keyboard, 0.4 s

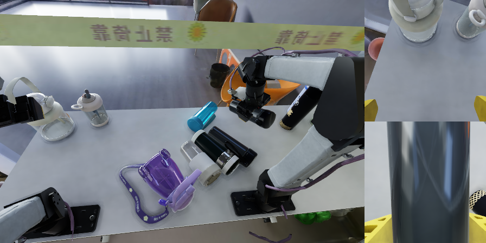R 317 439 440, 36 92 16, 73 -38 57, 65. L -408 306 241, -21 87 44, 90 0 44, 93. Camera 542, 4 76 65, 100 -5 0

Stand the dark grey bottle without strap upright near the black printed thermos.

R> d29 r14 w3 k7 q9 l12 x41
